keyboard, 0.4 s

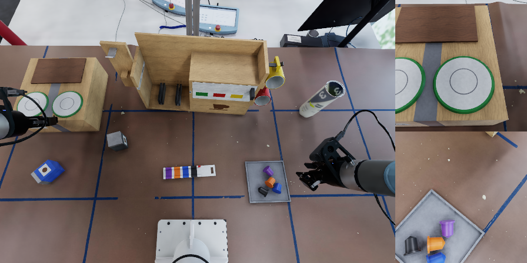R 379 640 94, -14 97 20, 75 -3 66, 43. L -517 605 260, -2 88 47, 100 0 3, 50. Camera 811, 2 94 34, 100 -2 0

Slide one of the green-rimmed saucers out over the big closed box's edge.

R> d9 f5 s12 k1 q2 x1 L> x1
